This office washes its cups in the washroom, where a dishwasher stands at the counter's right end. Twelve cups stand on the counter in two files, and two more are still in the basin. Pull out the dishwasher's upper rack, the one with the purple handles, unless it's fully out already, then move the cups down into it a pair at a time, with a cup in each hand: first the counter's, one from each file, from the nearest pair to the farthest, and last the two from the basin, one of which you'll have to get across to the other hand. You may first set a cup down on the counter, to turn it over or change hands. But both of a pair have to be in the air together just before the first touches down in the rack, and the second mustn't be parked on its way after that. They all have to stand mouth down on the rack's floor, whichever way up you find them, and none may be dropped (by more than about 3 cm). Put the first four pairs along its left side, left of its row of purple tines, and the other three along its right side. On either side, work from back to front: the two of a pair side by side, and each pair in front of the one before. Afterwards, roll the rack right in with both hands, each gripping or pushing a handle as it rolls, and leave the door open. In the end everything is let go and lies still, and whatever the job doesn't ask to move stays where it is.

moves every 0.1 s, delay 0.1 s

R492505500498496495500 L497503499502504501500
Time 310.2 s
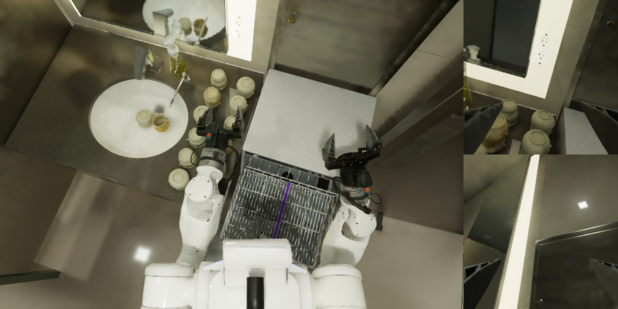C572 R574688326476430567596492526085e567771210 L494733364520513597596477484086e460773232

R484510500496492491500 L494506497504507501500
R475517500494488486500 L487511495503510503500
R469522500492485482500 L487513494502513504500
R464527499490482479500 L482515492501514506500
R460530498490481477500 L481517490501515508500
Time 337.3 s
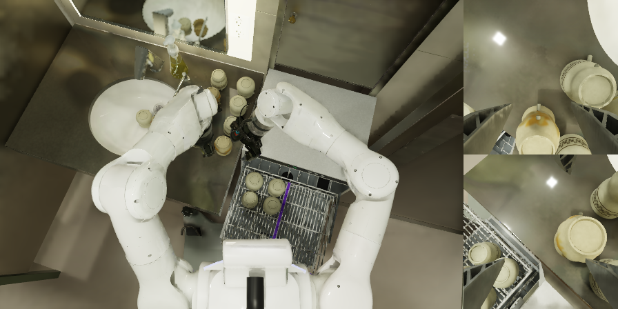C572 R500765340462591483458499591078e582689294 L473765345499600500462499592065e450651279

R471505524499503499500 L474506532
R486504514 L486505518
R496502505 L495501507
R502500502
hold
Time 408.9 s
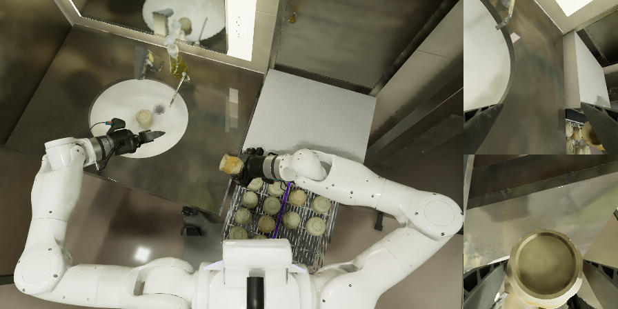C572 R504765319433572518456480412065e619692268 L433756349570557543568429484085e391695241

R555518464485503481490 L474526517504500517500e507474519
R556519464485503481490 L474528516504500517500
R556519463485503482490 L475529517504500517500
R557520463485504483490 L476530518503500517500
R557520462486506483490 L479528519504501516500
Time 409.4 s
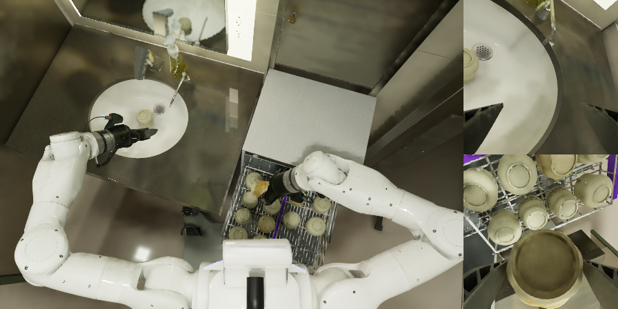C572 R533776299460592497443473423065e623686258 L421768359551571549586454478085e394687250

R557520461486506483490 L479528519504501516500
R558518463488506483490e490454488 L479528518503501516500
R558516464489507484490 L480527518504501516500
R555516464489507485490 L481527517504501515500
R553516465489507486490e490476494 L483526516503501514500
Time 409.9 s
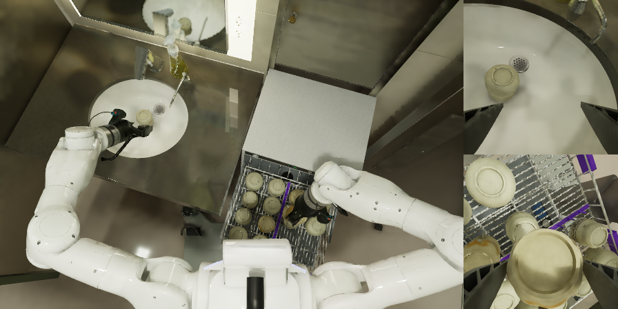C572 R561786279485596478427474437065e622673252 L411781369531578555594481473085e398685260

R550515468491507487490e491480496 L485523516503501514500
R547514470492507488490 L485522514503501513500
R540514473493506490490 L487520512503501511500
R535513476493506492490e489488506 L488518510502501510500
R528511482495505494490e484484512 L491514508501501508500
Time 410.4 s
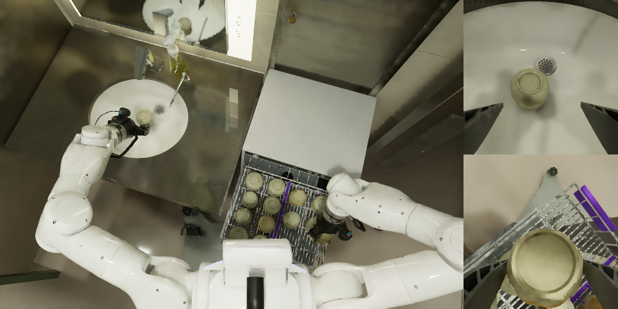C572 R582793264499594465416480450065e619667251 L405791377516579559596503471085e402686267

R525509486496503494490 L493511507501501506500
R513505491497501497490 L495507504501500503500
R505502497e496497504 L498503500
Re496496503
hold
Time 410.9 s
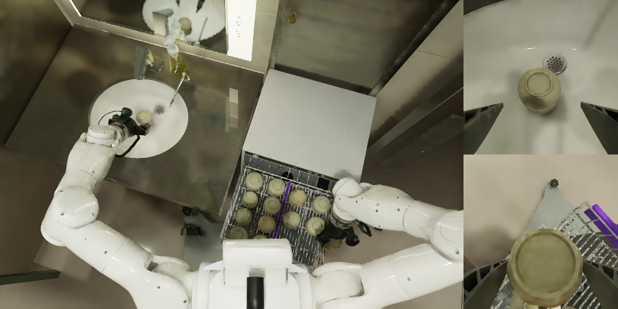C572 R588796261502592462414482452065e615663254 L403793379512579560595508470085e404688270

L499502499
L499502499
L499502499
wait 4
L499505503
L499510506
L500518512
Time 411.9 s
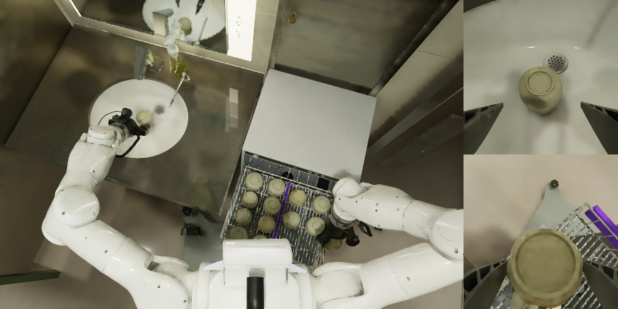C572 R588796261503592461414482452065e615663255 L403796380512579560595508471085e405690273

L500522517500501501500
L501524518
L501521518
L501516514
L500512511
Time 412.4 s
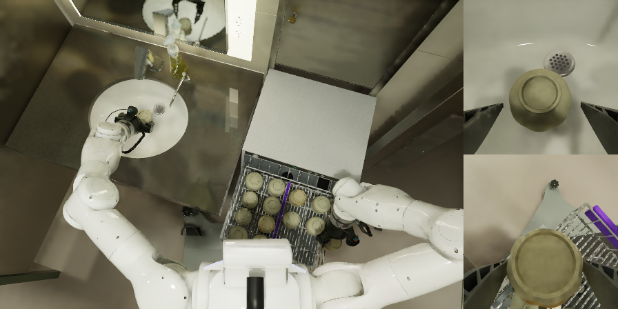C572 R588796260503592461414482452065e615663255 L404807387512579560595509470085e411698281

L501507507
L501503505
L501500503
L502499502
L502499501
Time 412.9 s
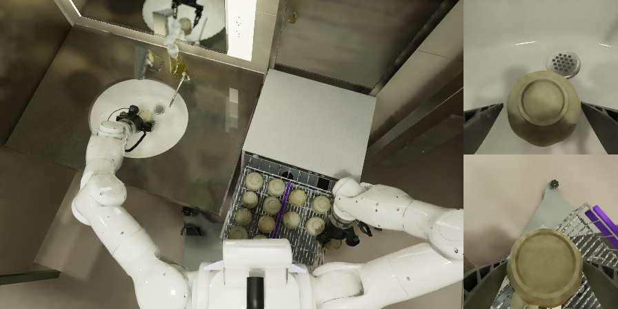C572 R588796260503592461414482452065e615663255 L403809389511579560595509470085e414702283

L502499501
L502499501
L502499501
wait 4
R499500499500503500490 L500501500500500500492
R498500499500505500490 L500501501500500500492
R498500500499508500490e484488510 L500501500500500500484
R498500500498510500490e480486514 L499501500500500500484
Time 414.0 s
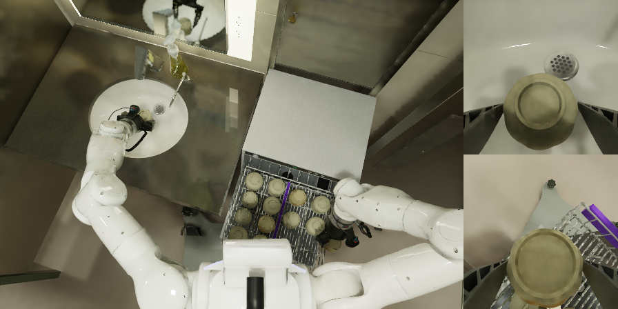C572 R587796260499592460411481459065e613662256 L404809390512579560595509470074e414702283

R500500499497512500490 L499499499500500500484
R498500498497513501490 L499498499500500500484
R497500499496515501490e486494511 L498493496500500500492
R496500498496516501490e482493514 L497488495500500500492
R499500498496516500490 L497479491500499500492
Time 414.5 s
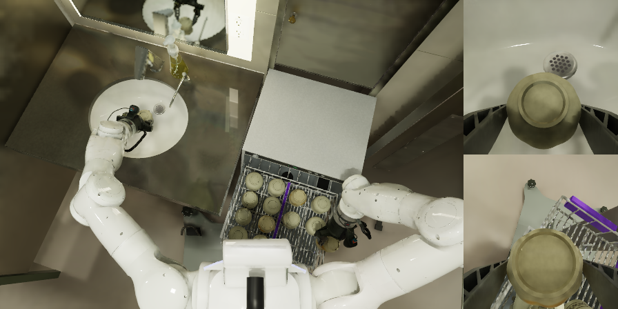C572 R585796259488589456404478483065e608659261 L404806388512579560595508469066e412698281

R497500497495517501490 L498473489
R497500498495519501490 L509467483500503499490
R496500498496519501490e491500510 L520466478498506499490
R496500497496519501490e489499511 L533465473497509498490
R497500497495519501490 L540464471497511497490
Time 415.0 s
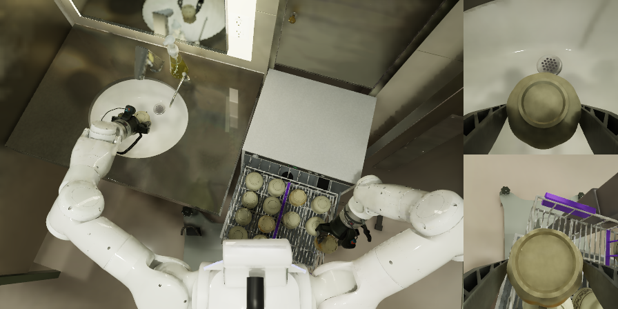C572 R583795258471585456404476517065e605659264 L409791378516581557593507463066e405686271

R497501497495520501490 L548466466497513496490
R496501498495521501490 L553467464497515497490
R495501497495521501490e496503507 L558470461496516497490
R495501497495520501490e495502508 L560472460496517497490
R497501496495520500490 L561479458497518498490
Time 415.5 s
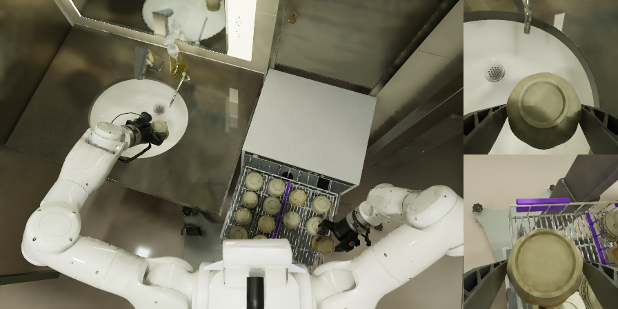C572 R580795257454580463418477552065e604660266 L434775359534583544580499440066e401676257

R496500496496521500490 L562483457498518498490
R495500496496521500490 L563489455497519498490
R494500496496521500490 L563491455498519498490
R494501497495521500490e499504505 L562495455498519499490
R494501496495521501490e499504505 L563498454498520499490
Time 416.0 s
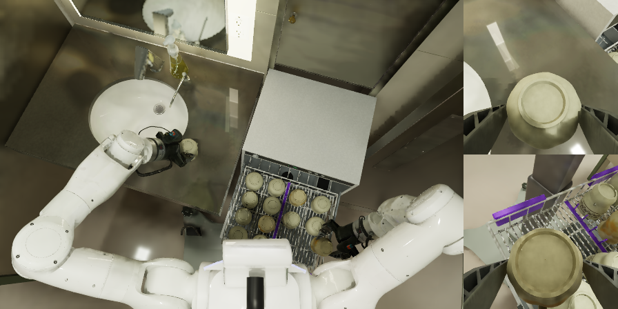C572 R578796256442578477443481580065e605661267 L464770336547584528557495418066e401671252

R494500495496520500490 L563501453499520499490
R494500495496520500490 L562503452500520498490
R494500495495520500490 L561506452500520498490
R494501496495520500490 L560509452500520498490
R494500495496520500490 L559513451500519498490
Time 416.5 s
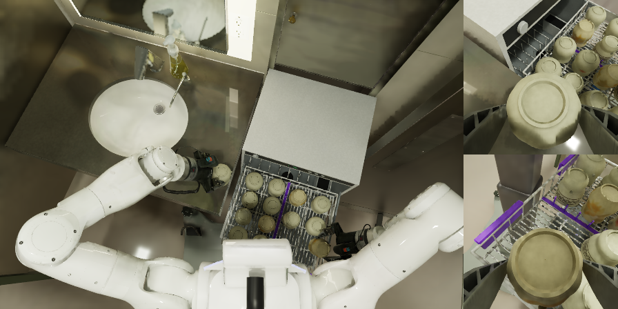C572 R576796255437577493475488596065e605663268 L494772313556582509525494403066e406668259

R494500496496519499490 L558515450500518498490
R494500496496519499490 L557518450500518498490
R494500497496518499490 L557519450501518497490
R494500496496517499490 L555522450501516496490
R494500497496517500490 L554523449500515497490
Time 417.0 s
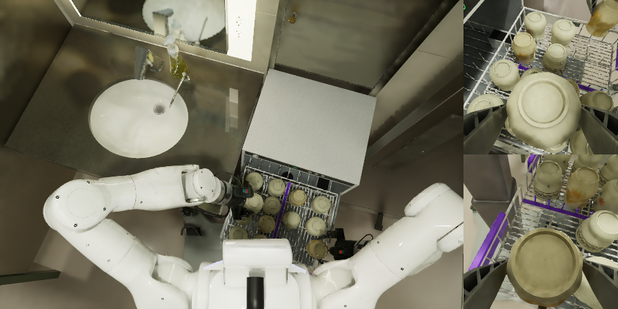C572 R574796254439579509508494600065e606663268 L522781289560580494495496400066e421669277

R495500497496516499490 L551523450500514497490
R495500497496515499490 L550522453501513496490
R495499497497513499490 L543521458502511497490
R495499497497511499490e503497494 L539519463502509497490
R495499497497509499490e502496494 L532515472502506497490
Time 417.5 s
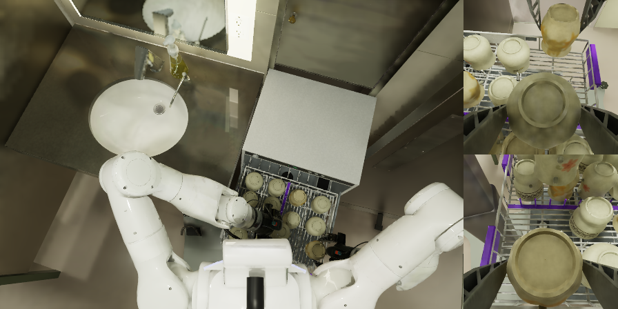C572 R572796253444581519532500595065e606664268 L544792266560578483474499403066e441678294

R495498499498508499490 L526512477501505497490
R497499499499504499490 L514506488501503498490
L505502497
L502500501
hold
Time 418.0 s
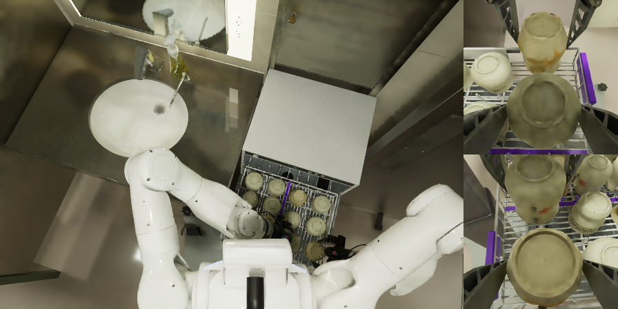C572 R571796253446582521538501593065e607664267 L550796260561577481470501405066e451685298

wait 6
R500506502501500501490 L499506502500499501490
R500512503 L499512504
R501521502501500502490 L498523506
R501526502501500503490 L498529506500500502490
R501528501 L498532504
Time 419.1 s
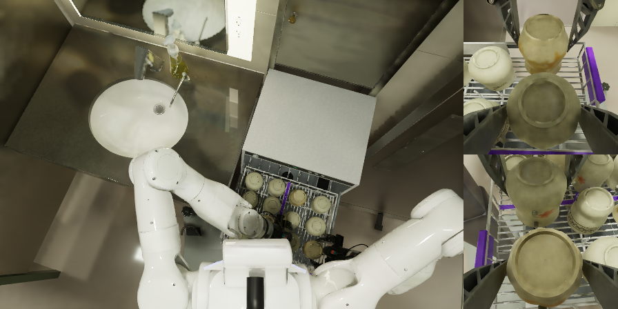C572 R571803254444580523538500592065e612670265 L550803261561577482470501405066e453689299

R502528500 L499530502
R501522499 L498524500
R501517499 L498518500
R500510499 L499511501
R500505499 L499507501
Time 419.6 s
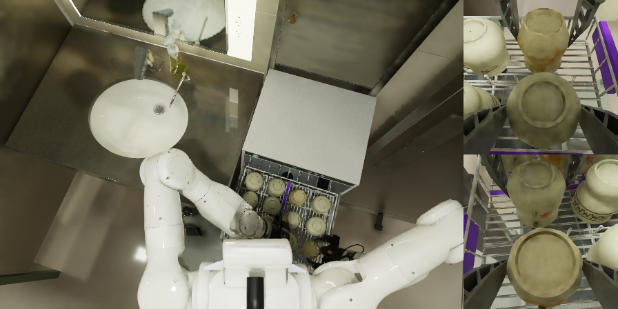C572 R571813254444580523538500592065e619679262 L550814262560578482470501404066e457697301

R500502499 L500503500
R500502499
R501501498
hold
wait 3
R500501499500500500514 L499500500500500500514
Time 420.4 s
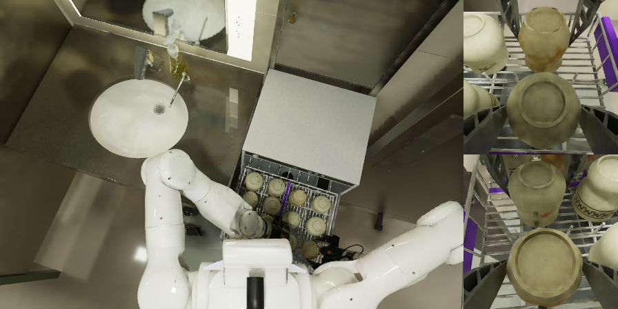C572 R572813254444580523538500592065e620680262 L550814262560578482470501404066e457698301

R500501500500500500511 L499501500500500500511
R500499500500500499507 L499498500500500500507
R501496500 L498496500
R503487499 L496487501
R505480499 L494480502
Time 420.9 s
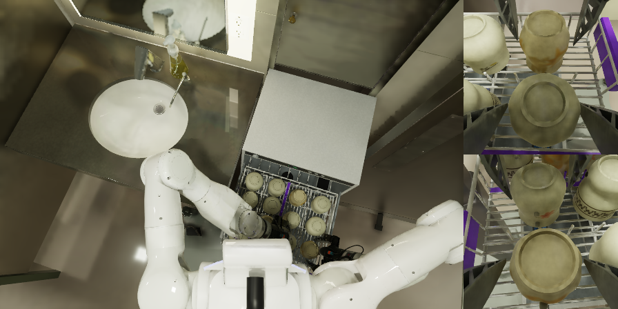C572 R572811254444580523538500592074e618677262 L549813262560578482471501404076e455695300

R508472498 L492471502
R510466497 L489465501
R506474489503499500500 L474473497501501496500
R500485482505499500500 L459483492502502493500
R494496474506499500500 L442498485501501493500
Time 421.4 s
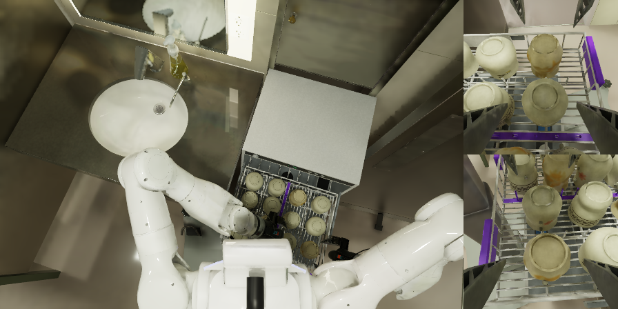C572 R575799249444579525536497593074e615670261 L539800263564575483469504405076e441685295

R491502471507498500500 L437503483501501492500
R489507470508498500500 L433509480501500492500
R489510471509499500500e524533481 L434511481502499492500
R491510475507499500500e519534486 L443510481501498494500
R492510475505498500500 L452510484501498496500
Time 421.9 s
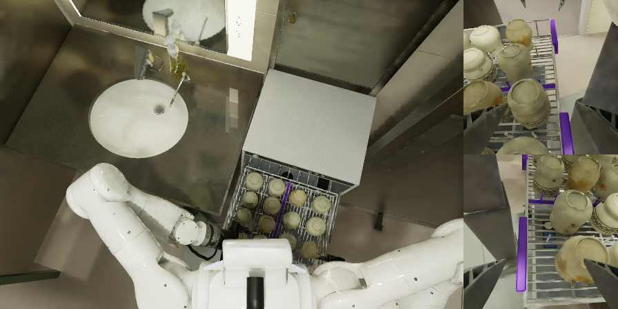C572 R569802235443575533533484593074e624678251 L509802255575564484469513406076e418685284

R496506487503499499500 L474505492
R499503495 L490503498
hold
hold
hold
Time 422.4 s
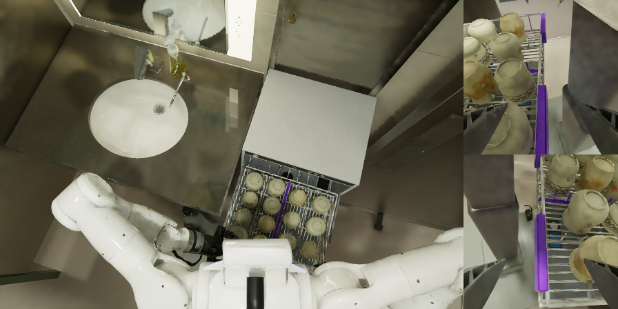C572 R568804231444575535532481593074e627684247 L502804253576563485470514406076e412685279

R500499501500500501492 L500500501500500500492
R500499501500500501492 L500500502500500500492
R501500501500500500484 L500500501500500500484
R501500501500500500484 L500500501500500500484
R497503503499500496484 L503506501501500504484
R493507505498500493484 L507512502503500508484
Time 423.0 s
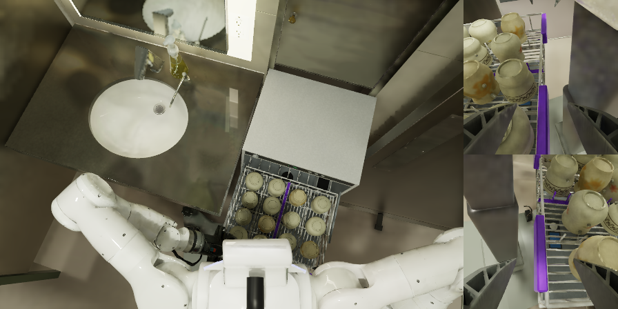C572 R568804232445577534531481593050e628685247 L502805254575565487471514405052e413687280

R485513507498500495484e501508503 L514516497502500507484
R482519507499500496489e506517495 L518519494501500504487
R483517504500500499495 L516517493500500502493
R486512503 L512514496
R494509502 L507509498
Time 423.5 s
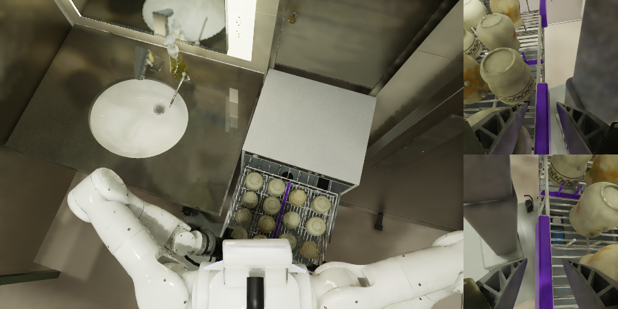C572 R561812234450580533530481593033e629688245 L509813252570571488470514406034e416694285

R497505502 L503506500
R500502501 L501503500
hold
hold
hold
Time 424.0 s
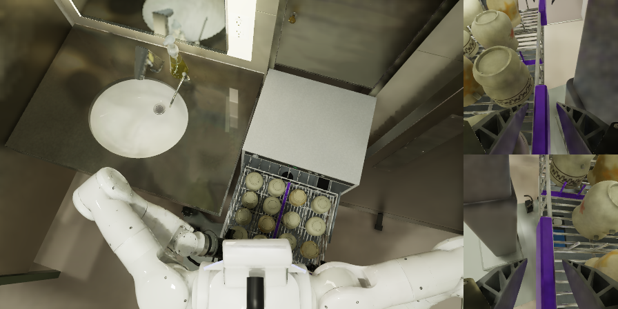C572 R561813235450580533530481593033e630690243 L509814252570571488470514406034e417697286

hold
R500500500499500500495 L500500501500501499495
R501500500499500499495 L499501501500501499495
R500500501500500500494 L499501500500501500494
R500500501500500500494 L500500499500500500494
R501500504501500499494 L501500502500500500494
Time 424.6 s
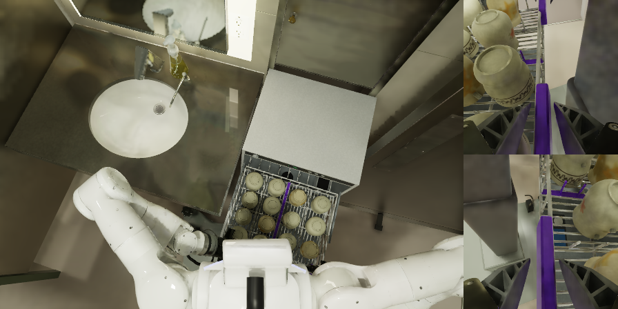C572 R561813235450580532530481593025e630689244 L509815252570571488469515406026e418697286

R502500506501500499494 L502499505501500500494
R504499515503501498494 L505499515503500502494
R507500523505501497494 L507500524505500504494
R510499537509501496494 L511499537508499505494
R512499544510500495494 L513499544510498506494
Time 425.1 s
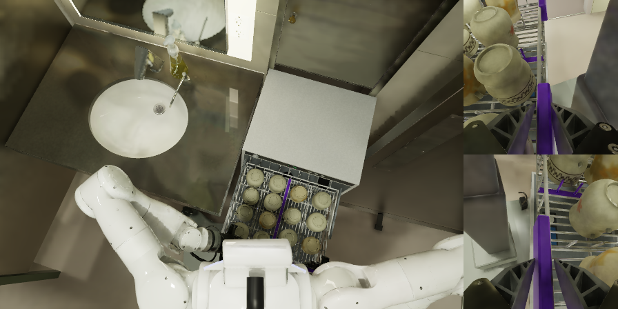C572 R564813243454580538530474592016e629688245 L512815260566575492469518407017e421695288

R513499548511500495494e495495513 L515498547512497507494
R513499548511501495495e495497513 L515498548514497508495
R513499547511501495495 L515497547514497509495
R514499546510501494507 L516497545514496508507
R515499548511501494500 L517497547515496507500
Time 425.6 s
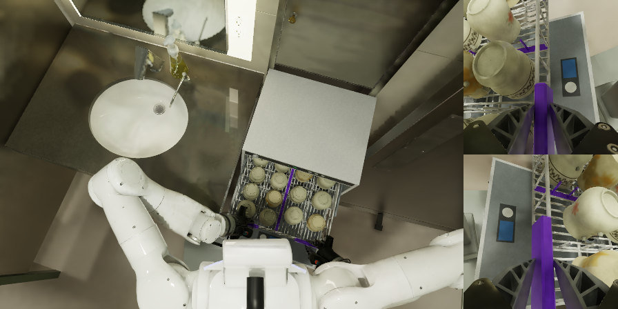C572 R570813263461577550528458586017e628687248 L518814280555583512470532410018e428693292

R514499548511501494500 L517497547515496506500e526506513
R514499548511501495500e500505503 L516498547515495506500
R514499547511501495500e500506504 L516498547515495505500
R514499546511501494500 L516498546515495504507
R514499546511502494500 L516498546516495503500
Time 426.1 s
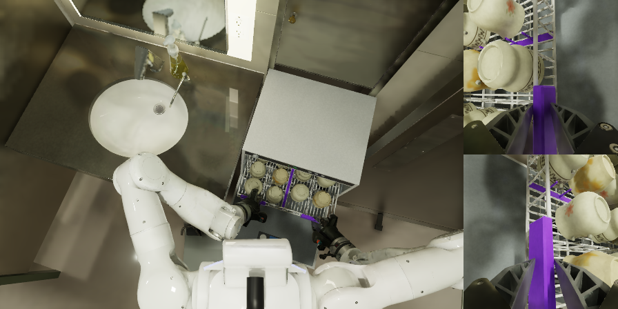C572 R578813288470569566524439575018e629689246 L526814305543581540473554420020e442699298

R514499546511502495500 L516498546516494503500
R514499546511502495500 L515499545515494502500
R513500541510502495500e504518491 L514499541514494501500
R512500537509502496500e504519490 L512500537513495501500e530511504
R509500528507502497500 L510500529510496501500e529504503
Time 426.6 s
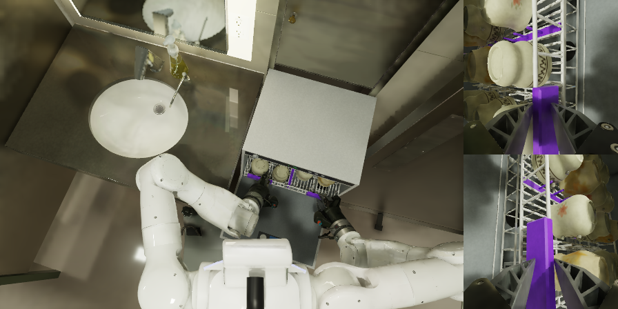C572 R585813309479559578520424562016e631697240 L534813326535568564478572434021e452709300

R507500522505501498500 L507500523508497501500
R505501514503501498507 L503501516505497501500
R505501509 L502501512503498500500
R504501506502501499500 L502501509503499500507e514495501
R503501506502500499507 L501501508e516493501
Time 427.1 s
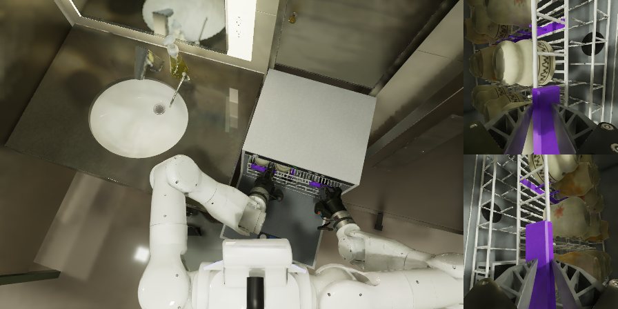C572 R587812316481554582519420557012e632702235 L537812333532562571480578441021e460710300

R503501504 L500501506502499500500
R502502503500500500507 L500501506
R502501502e499499508 L500501504e506497500
R502502500 L499501502e505495500
R502501501 L499501502
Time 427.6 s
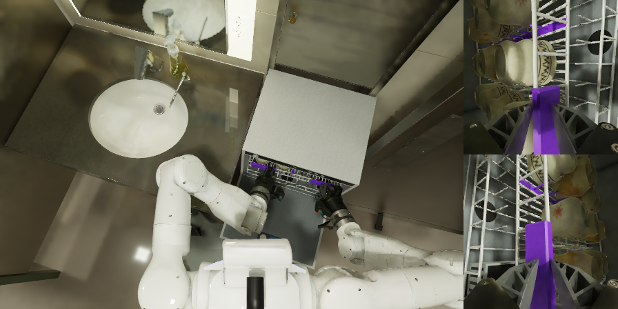C572 R588812318481553583519419556011e632703236 L537812334532561572481579442021e464709301

R502501500 L499501502
R502501500 L499501502
R502501501 L499501502
R501501501 L499501502
R501501500 L499501502
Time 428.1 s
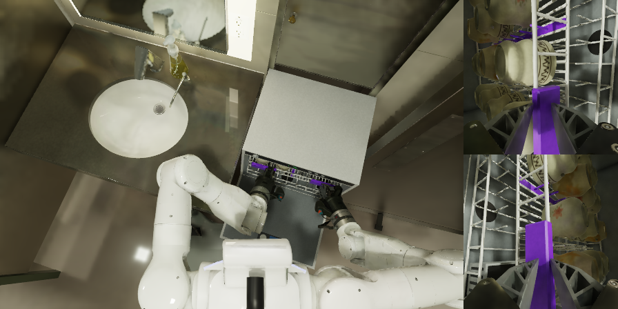C572 R588812318481553583519419556011e632703237 L537812334532561572481579442021e464708301

R501501500 L499501502
R502501500 L499501502
R502501500 L499501502
R501501500 L499501502
R501501500 L499501502
R501501500500501499535 L499501502500500500526
